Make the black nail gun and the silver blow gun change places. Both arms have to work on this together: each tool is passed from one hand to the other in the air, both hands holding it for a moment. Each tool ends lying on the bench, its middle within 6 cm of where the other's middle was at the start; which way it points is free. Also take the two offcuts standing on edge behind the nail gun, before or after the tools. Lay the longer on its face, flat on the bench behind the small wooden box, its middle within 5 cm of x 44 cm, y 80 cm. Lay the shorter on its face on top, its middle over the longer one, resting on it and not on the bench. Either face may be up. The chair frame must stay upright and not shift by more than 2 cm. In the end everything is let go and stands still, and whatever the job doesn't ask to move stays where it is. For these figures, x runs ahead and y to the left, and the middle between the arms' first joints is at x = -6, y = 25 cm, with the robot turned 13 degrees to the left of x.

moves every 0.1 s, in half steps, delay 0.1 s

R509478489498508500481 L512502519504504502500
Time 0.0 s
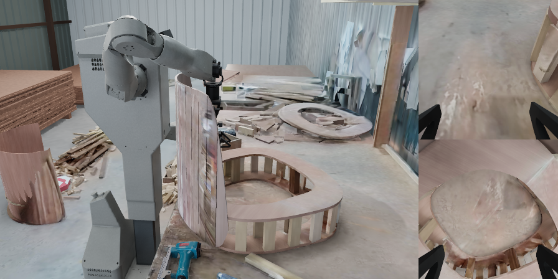C520 R505618636500600500511500599089e435526561 L532689753593536493493499400089e373678761

R518454480496516502481 L523504532506508503500
R529434471494520499490 L529506543506508503500
R533426466494522497500 L530498537506508501500
R527432469494520499500 L525500528504508504500
R525434465494522499500 L523502526504508504500
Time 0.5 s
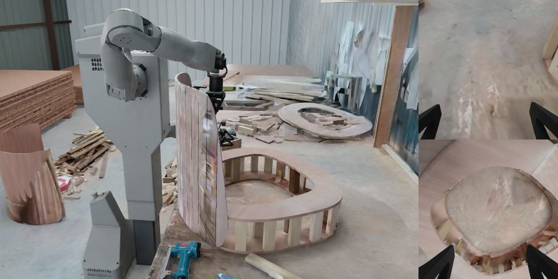C520 R508606630496600496526505596069e432520564 L537690763592539490487505401089e379680770

R521434466496524496500 L523500528504506502500
R520428464496524496500 L521500530504506502500
R516446476498516496500 L514502519
R513448472497516494500 L514500519502504504460
R508444465498522496500 L516500522502504504460
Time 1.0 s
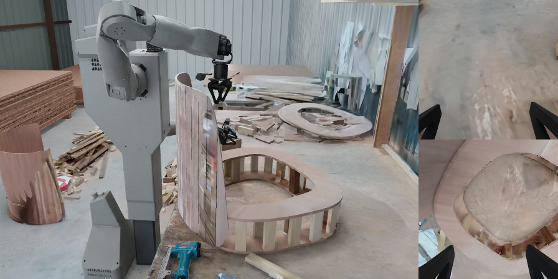C520 R511593623495600492542509590069e426514568 L542690770591541488483509402075e385680778

R509432455498526496500 L521498528502504502460
R513446470499518494500 L516498520502502502480
R505448471499518492500e464474518 L516498518502502502500
R498446462499522494500e456468523 L516498522502504502500
R497432452497526492500 L521498530
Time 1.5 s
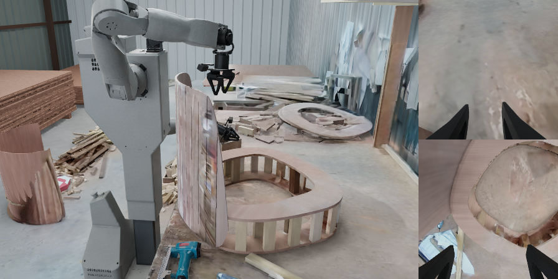C520 R511583613494599491559511580069e419510570 L546690776590542487480511403033e389680784

R505444473499516490500 L514498521
R499454470499516490500e460476520 L516498518502502502500
R490456459501522492500e450472525 L517498524
R487448449499526492500 L521498530502504504500
R489434451501526486500 L526496541
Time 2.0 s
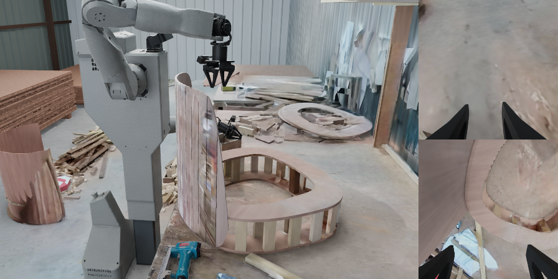C520 R509571603497599490573509568069e409504575 L551690784589544487479514403033e395680789

R485442449503526486500e437486517 L529496543502502504500
R486464461501518490500e452480525 L521498530
R486466459501518488500 L523498530502504504500
R482460460503522486500 L526502537502504504500
R472462441506528483500e431502511 L533504551505504506500
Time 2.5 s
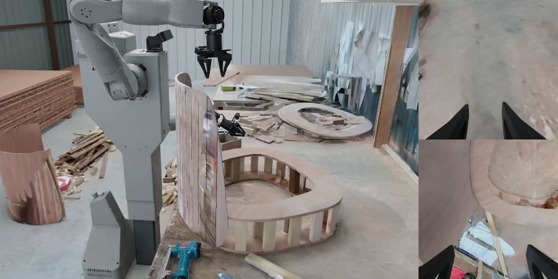C520 R505562592504599490585501552069e396502578 L557690794587547485475515404033e402678797

R471466437506526483500e429502513 L536500559504504504500
R469470439504526481500 L536502553503506506500
R470474443506524481500 L534504553503506506500
R470484441508524481500 L534506553505506508500
R467494437508524481500e438524499 L534504555505506508500
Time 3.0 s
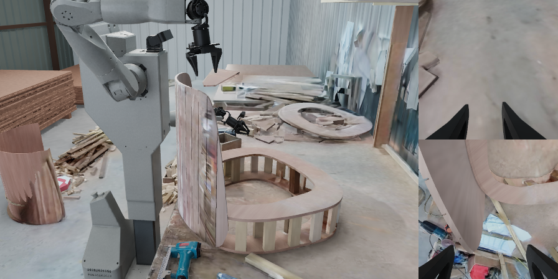C520 R497557576514599493594488531069e381505579 L565691809584552484471518406033e412673808

R469502439508522481500e439526498 L534504553505506510500
R469504439508522483500 L532504553505506510500
R474510442510522483500 L530504555505506512500
R476518442510520485500 L528506553505506512500
R478528442511518487500 L528502555507506513500
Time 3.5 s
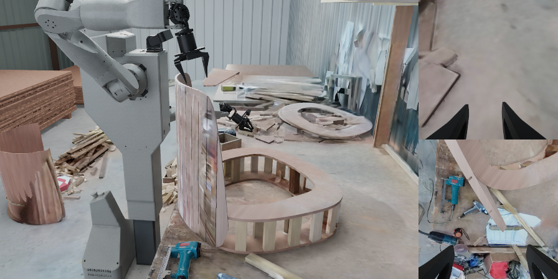C520 R490560562525597496596476511069e369511578 L572692822579559483466520408033e421667818

R482530446511516487500 L526500558508506515500
R486534447511516487500 L524496560508504517500
R488536447511516487500 L521494564510502517500
R493540448511514489500 L517492563512502521500
R495542448511514491500 L513492563512502523500
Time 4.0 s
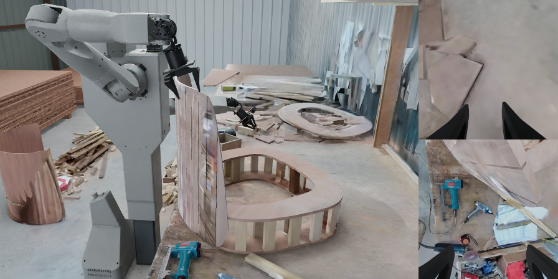C520 R484571547533594501594467493069e361519574 L578693838568572485459520411033e434655830

R497546450511514491500 L511484567513500525500
R499550450511512493500 L509476569515498525500
R501550454511512493500 L505472568517496524500
R505550453511512493500 L503470566517496524500
R503554455512510495500 L499470564515494527500
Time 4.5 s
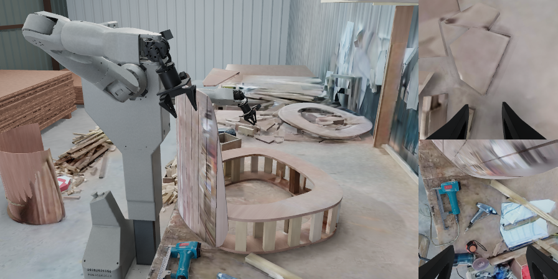C520 R482583536538592506591464480069e360525570 L578690853551586494455520413033e443643838

R505554455510510495500 L497470565515494529500
R508556457510510495500 L497464565517494528500
R508556459512508495500 L497462565517494526500
R507534473508504497500 L501470544512494517500e533460509
R510532479506504497500 L500472542512494515500e533464505
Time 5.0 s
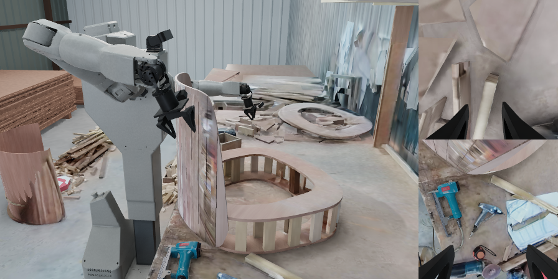C520 R482598525540591511588465468069e362531565 L576684868529595508454521414033e454629843

R512530479506504497500 L496480537510496517500
R508532477506506497500 L498482534510496515500
R506528483506504497500 L502484520505496510500
R507524487 L502490516503498508500
R509520487504502498500 L499500514503498508500
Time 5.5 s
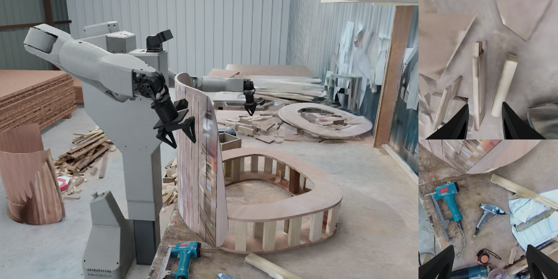C520 R483603521542590513586465464069e364534562 L575681875517597515454521414033e460623843

R507516487 L499502514505498506500
R507516491 L503502508502500504500
R505516491504502500500 L501504506503500506500
R505514491 L501506506503500506500
R505516489 L502504502500500504500
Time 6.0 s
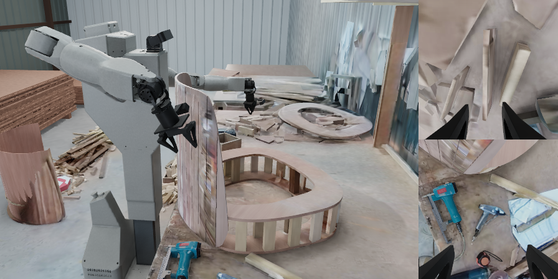C520 R483605519543589513585465462069e365536561 L574680880512597518454522414033e463622842

R505514491 L502506502500500504500
R506510495 L502506500e509510489
R506506497 L501506494e505512491
R504504498 L503510488
R504504498 L499514488
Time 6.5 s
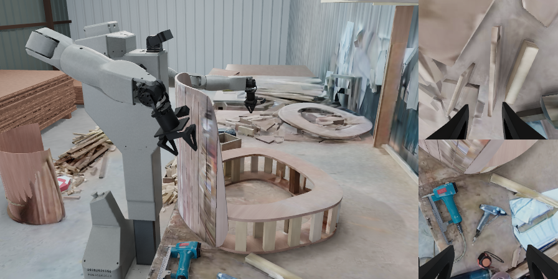C520 R484607518543589514585465461069e366537560 L575678883511597520455523413033e465622841

L497512490
L497512490
L497512492
L499512492
L499510492
L499510490
L499510490
L499510490
L499510492
L499510492
L499510492
L499510490
L499510490
L499508494
L499508494
L499508494
L499506492
L499506494
L499508494
L499508494
L499506494
R503520488504504500500 L505526491498502502500
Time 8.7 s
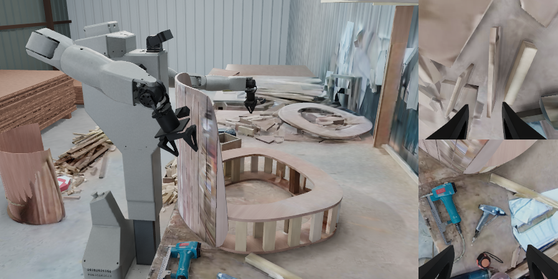C520 R484608518543589514585465461069e367538559 L575679882511597519455522414033e466623840

R505540475508506499500 L511546491496504504500
R505558467512508501500 L517564486494504505500
R509564469512508501500 L518566484494504505500
R511562467510508501500 L521558488494504503500
R511562467510508501500 L519558490
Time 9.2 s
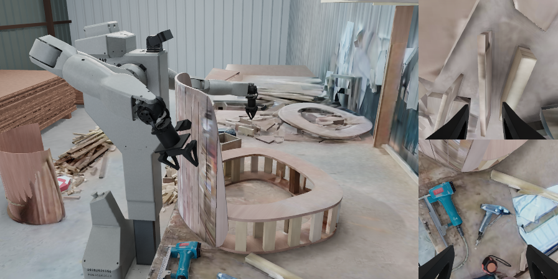C520 R485620510544588518582468453069e371544554 L577692881508599515451517414033e472627834

R511562467510508501500 L515560494
R511562467510506501500 L511562493498502502500
R511562469510506501500 L509554493
R511564469510508501500 L510542495
R511564471512508503500 L508534497
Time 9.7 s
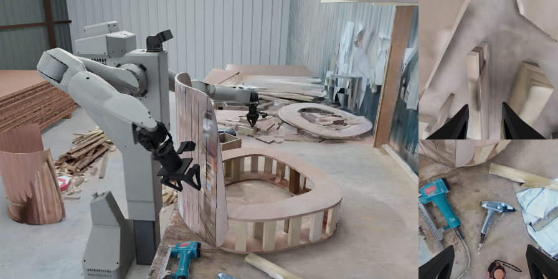C520 R487633502545587521579472446069e378553549 L579705881507599513451515414033e480630826

R511564469510508503500 L508532497
R513564468510508503500 L503534494
R511566471510506503500 L503530488
R513566470510506503500 L503520488
R513566470510508503500 L502508496
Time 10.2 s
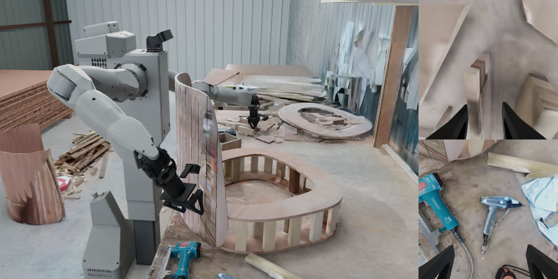C520 R490649492545586526576479438069e387566544 L580711881507599513451515414033e485630822

R515566472510508503500 L497504492500500500466
R515566472509508505500 L493502489500500500466
R515566470509510505500 L495500492502502500481
R517564472509510505500 L490510497500500502492
R515564470509510507500 L494508501500500502492
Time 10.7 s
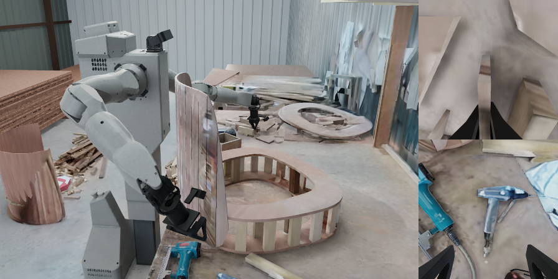C520 R492664485543585529572486432069e396581542 L581710879509599514450516415009e483631822

R517566470509510507500 L498504498500500500492
R519562474509512507500 L498506498
R520560476507512507500 L498504498
R520540484504508504500 L496500498
R519524488504506502500 L498496498
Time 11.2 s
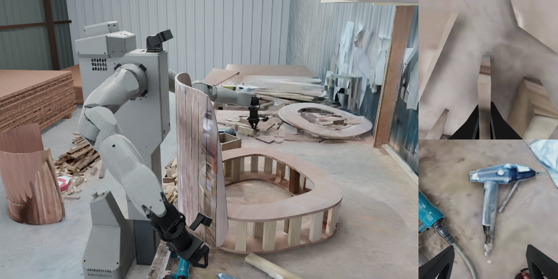C520 R494681477539587530566496425069e408599542 L581710880508599514450516415009e482631823

R513514493502504502500 L496476498
R513506487502506502500 L498458498
R509504491 L498448500
R509502493500504500500 L497452506
R510504499500504500500 L496460504
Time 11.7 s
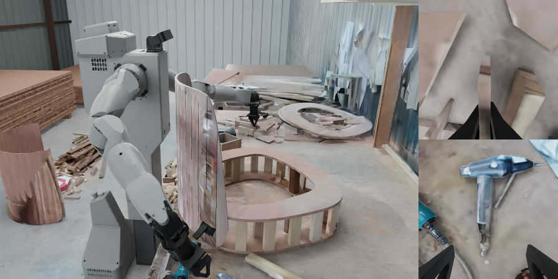C520 R494684474537588530564499423069e414606544 L580701879508599514450516415009e479630827

R508502499 L496472500
R506502499 L498480498
R506500497502502502500 L496484498e496502502
R506498497 L498486498
R510496497 L498492496
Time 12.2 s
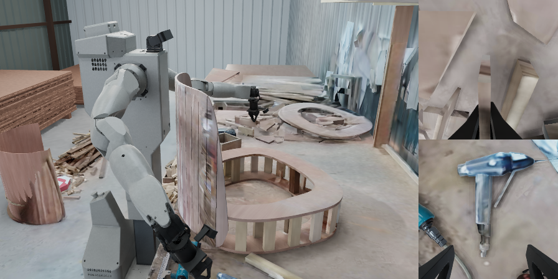C520 R495685474536589529562500422069e416607544 L580694880509599513451516415009e476628830

R508498499 L497494494
R506498499500502500500 L498492496
R506498497 L498490500
R504496498 L498492500
R506496499
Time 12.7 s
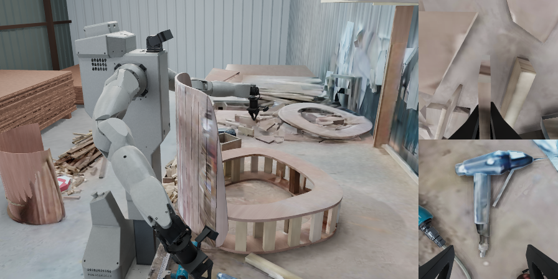C520 R495686473536589529562500421069e418608545 L580692879509599513450516415009e476628831

R506496501
R504494502 L500502496
R504494502 L500504498
R504494500 L500502498
R504496502
R504494500
R502494500
R504494500
R504494500
R504494500
R504494500
R504494500
R504494500
R504496500
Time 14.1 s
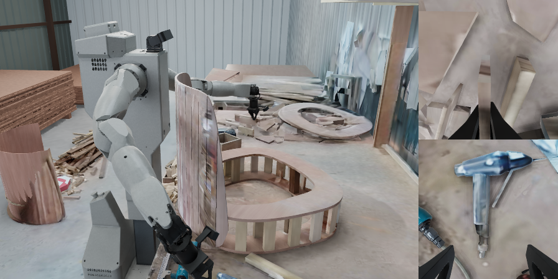C520 R496686473536589529562500421069e418609545 L580692879508599513450516415009e475628831

hold
hold
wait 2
R499524510496502504500 L510500477504506504492
R498550522491502511500 L519498454509512507492
R499568532491500513500 L525496435511518505492
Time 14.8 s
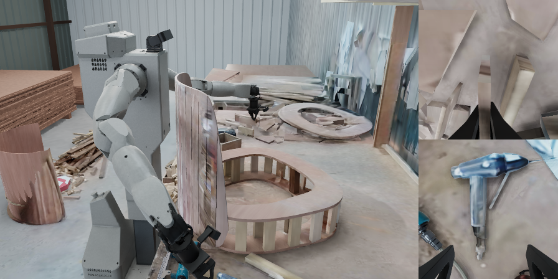C520 R498687474537589525560498420069e418609545 L579693877505598517447517417009e475628831

R491578531494500515500 L530496422508520503492
R499578528495500511500 L524498425510520501492
R505578528495500509500 L519502430512518501492
R511574527497500506500 L513504430510518501492
R510568523 L511506429510520499492
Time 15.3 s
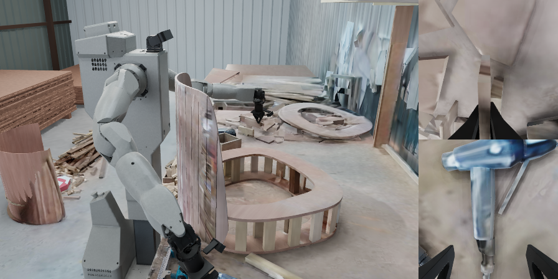C520 R499705480529594521560499420069e418613546 L587691858508597524434523428009e475631830

R510558517 L507512431510520497492e485528494
R507548511 L505514429510518497492e485530490
R507534509500500502460 L500518428508518495492
R505526506500500502460 L500518422507518493492
R504512502500500500460 L500516426509520493492
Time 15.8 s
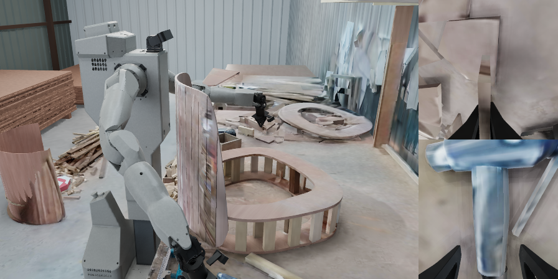C520 R500716483527594520559501420036e423620549 L588693840516594529425531441009e471636829

R504504502500500498465 L499518430507518493492
R500502502500500500470 L498518428507518489492e477538488
R498502502500500500470 L496518428507518487492e472542485
R498502500500500500470 L490526423505520487492
L488528423503520490492
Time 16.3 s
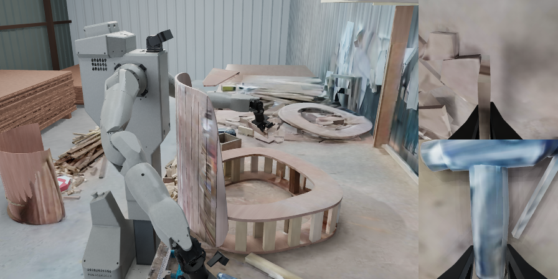C520 R500716483527594520559500420031e424621550 L588697822530590532420541456009e466643827

L488524427503518488492
L491518429502518484492e466544479
L489516429502518482492e459550476
L484526425500518484492
L476534420499518486492
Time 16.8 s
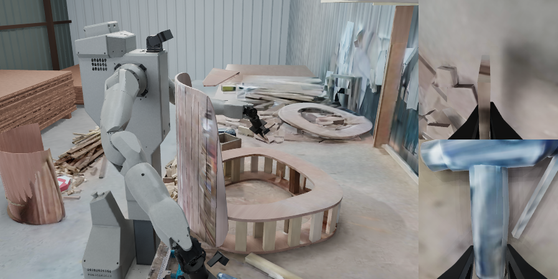C520 R500716483527594520559500420031e424621550 L587701805547584528422554469009e458652823

L478524424500520484492
L478516426500518482492
L479514432498516484492e452546469
L486508459499510490492e465540470
L484516459499510492492
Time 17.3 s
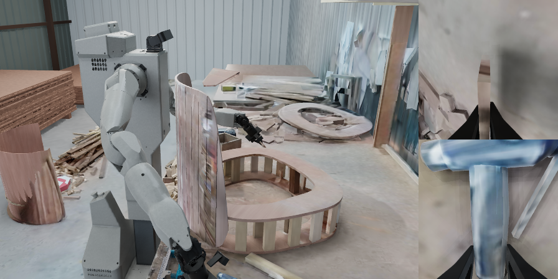C520 R500716483527594520559500420031e424621550 L582704790561577521426564480009e449660819

L481520454499510492492
L488510461499510490492
L491506475499506492492e476524478
L494510483499506494492e477524474
L494516483
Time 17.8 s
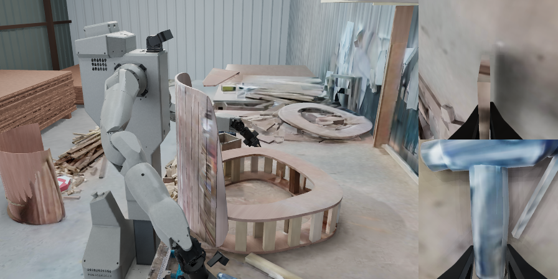C520 R500716483527594520559500420031e424621550 L580707782567573517429569484009e443665815

L492518483500504498492
L497512490
L499508492502502496492
L499508492e486516479
L497510494502504496492e484518478
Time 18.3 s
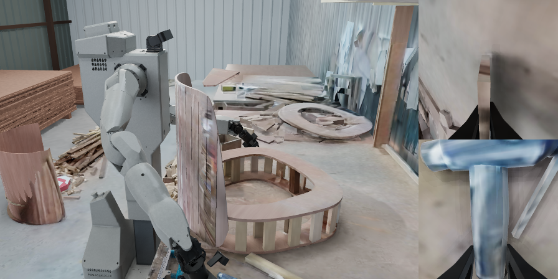C520 R500716483527594520559500420031e424621550 L579710779568571515430570486009e441668812

L495514488
L495510492500502500540
L500500502500500498540
L502500502500500498539
L502500502500500500518
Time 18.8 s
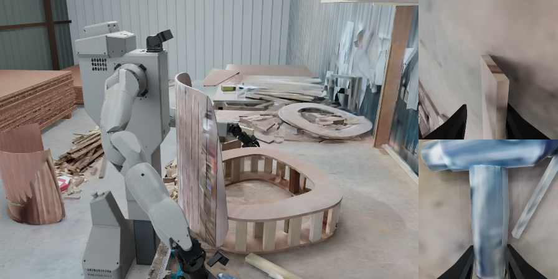C520 R500716483527594520559500420031e424621550 L578712777569571514431571487050e439671809

L500500502500500500505
hold
hold
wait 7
R500472500 L476494497
R502446500 L451488493
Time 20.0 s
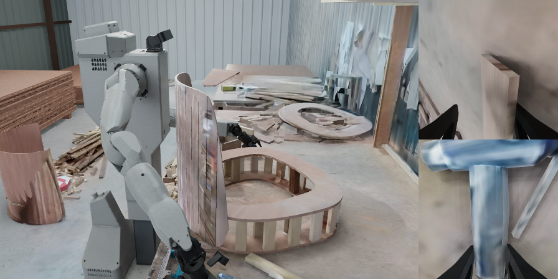C520 R501716484527594521560501420031e422619549 L577711777570571513431571486055e438671810

R498422498 L463484510498496504500
R489412487500500498490 L489484531497490506500
R487414487 L509478543495486507500e505504491
R488420499501498492490 L524468542494486503500e512508485
R487424513505496487490 L524478536494488503500
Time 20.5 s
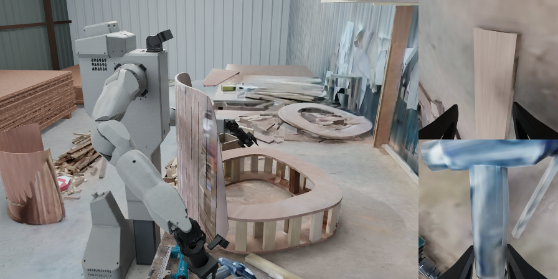C520 R501698485530593522561500420031e413607544 L573706785565574518430568479055e435670812

R477426514505494487490 L521486524492492505500
R480448500501498494490 L512494519494494505500
R482444502501496490490 L517490526494492503500e512508483
R483438514505494485490 L519486530492490503500e516510478
R481428526506492485490 L524484536492490503500
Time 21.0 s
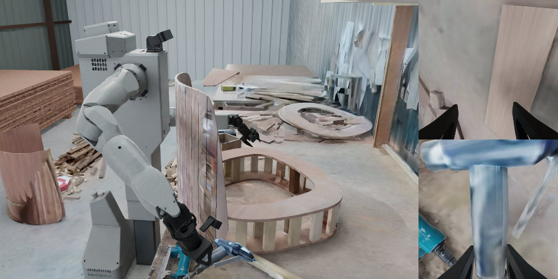C520 R499684490539587529564496423031e403594542 L577704792562577518429564469055e438670810

R478448504501496494490 L516490516496494502500
R482444502501496490490 L514490521494494503500
R486436516505494485490 L515490533492492503500
R483428530508492483490 L519486542492490503500e519504486
R483444510503496490490 L515486529496494502500e514506482
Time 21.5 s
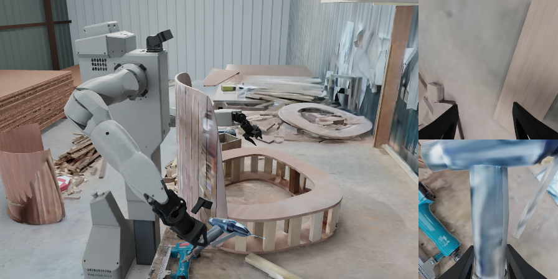C520 R495672495546582534567493426031e396582541 L579703798558579517429560463055e441671808

R485442506501496490490 L510488523494496501500
R488436517505494485490 L506496521490496503500
R487426530508492483490 L506492536488492503500
R487446511503496490490e487450507 L505494530494494503500
R493440509501496488490e487450509 L505490530494496503500
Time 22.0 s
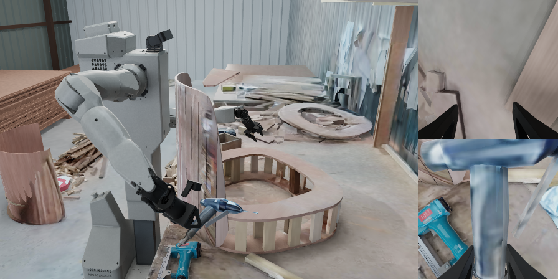C520 R491657500553574541570490429031e390569543 L581700808555582516431556454055e444671807

R492432519503494486490 L504490534492496503500e508498499
R477432529507490487490 L502488542490494503500e508500497
R487448513503496490490 L503492532494494501500
R495442513503496488490 L499496524494496503500
R498430520505496485490 L495498529494496503500
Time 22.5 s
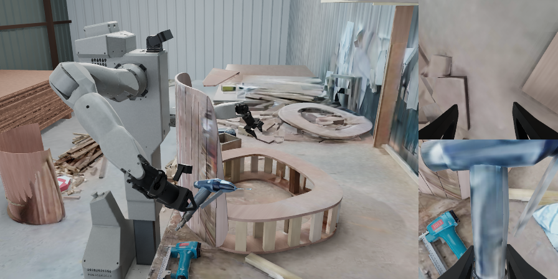C520 R488645504559567546571485431031e385559546 L581698816553584513432552449055e445670808

R491420529504492483490 L492496539492496505500
R494442515501496488490 L495494531494496503500
R495440513501496490490 L495496531496498502500
R494434523505494487490 L493498533494496505500
R493424533506492485490 L490498541493496507500
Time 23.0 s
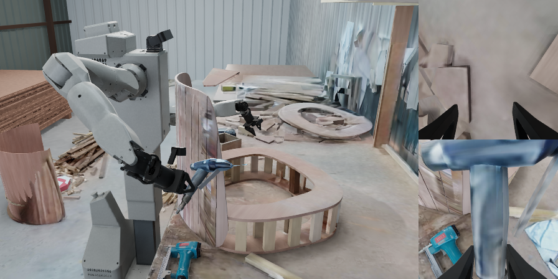C520 R486632511562559552573481434031e380553548 L579697823551586510432547444055e445668811

R495442515501496490490 L495498531496496504500
R497440512499498490490 L495494533498496502500
R496434521503496490490 L492496535494496505500
R495420531505492485490 L490496543493496507500
R496442517501496490490 L493498531496496504500
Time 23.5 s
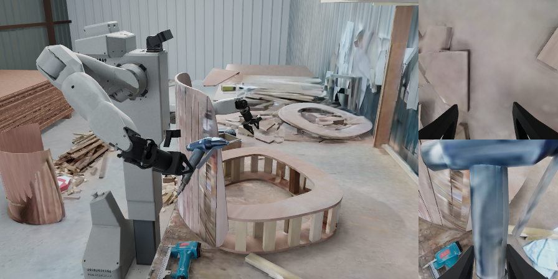C520 R485619516564553556574478437031e375548551 L577698831546588508432542440055e445666813

R499442514499498490490 L496492535498496504500
R501434524501496492490 L494494537497496506500
R501424530503494490490 L492492543497496508500
R501424524501496490490 L488488560497492510500
R498432522499496492490 L487486568497492512500
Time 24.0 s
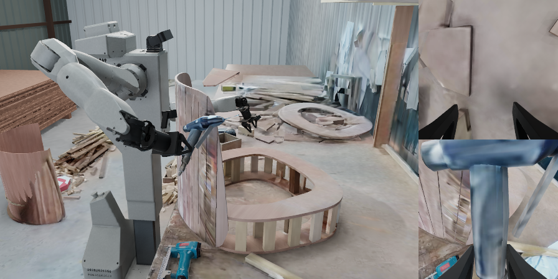C520 R484604522565546560575472440031e370544555 L574698842539592508431535436055e447662818

R499458514 L486484574497490514500
R503478506 L486482574497490514500
R502494500 L485480572499490514500
R502496498 L485480568500492516500
R502496498 L492484543501494510500
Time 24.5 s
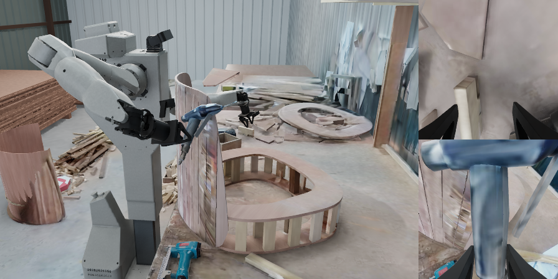C520 R484599524565546561576471441031e368542557 L569695860526596508433524430055e451655825

R502496500 L494484537501494510500
R502496500 L490488537501494512500
R502496500 L492488537501494512500e515464527
R502496500 L495488531503496508500e507468525
R502496500 L495482529501496506500
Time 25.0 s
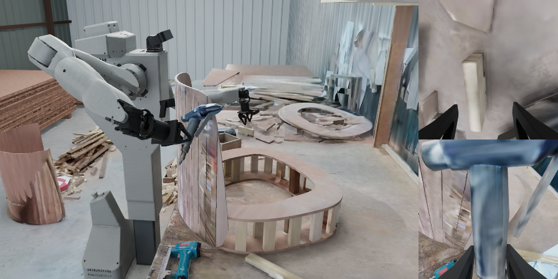C520 R484598524565546561575471441031e368542557 L566694867517598510433519428055e454649829

L496484523500496504500
L498488518500496504500
Re494510499 L495494513501498506500
Re494510499 L497496510
L497494512500498504500
